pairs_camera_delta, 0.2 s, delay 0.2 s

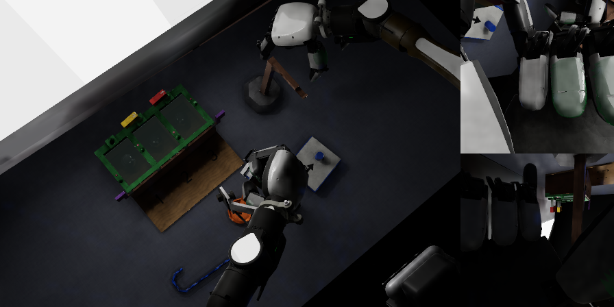R 129 -197 1231, -24 74 63, 89 43 -16, 95, tips 25 134 70, 27 12 78, 19 75 5, 35 73 -7, 50 72 -24. L 51 44 1092, 0 8 100, 52 -85 7, 27, tips 39 -104 66, 38 -52 69, 19 -76 8, 34 -74 -5, 46 -74 -24. Camera 1218, 0 -22 -97

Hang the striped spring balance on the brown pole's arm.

R: position x=+0 y=+0 z=+0 rotation rx=-0.1 ry=+0.0 rz=+0.1 | L: position x=+43 y=-36 z=-9 rotation rx=+4.7 ry=-8.0 rz=+6.1 grip=-27 thumb thumb_x=+0 thumb_y=-1 thumb_z=+0 index index_x=+0 index_y=+1 index_z=+0
